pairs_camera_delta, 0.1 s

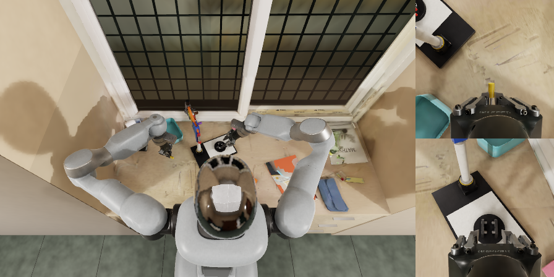R 94 28 1419, -48 36 80, 17 -86 49, 44. L -213 101 1320, 10 53 84, -40 80 -46, 11. Camera 1309, -2 -50 -86

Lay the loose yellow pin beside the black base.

R: position x=+0 y=+0 z=+0 rotation rx=-0.1 ry=+0.1 rz=+0.0 grip=-1 | L: position x=+32 y=+10 z=-1 rotation rx=+0.1 ry=+3.5 rz=+6.0 grip=-11
